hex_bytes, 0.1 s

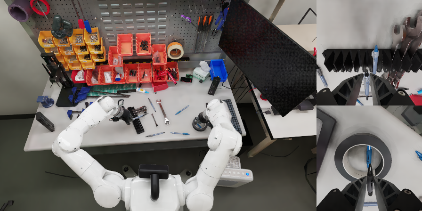R 287 1153 600, -15 96 23, -82 1 -57, 11. L -181 1145 612, 43 89 18, -39 0 92, 11. Camera 1216, 0 85 53, 100 0 0

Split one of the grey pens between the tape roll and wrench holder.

8127EE814800800800FFF8288087FF7FD806808FFF
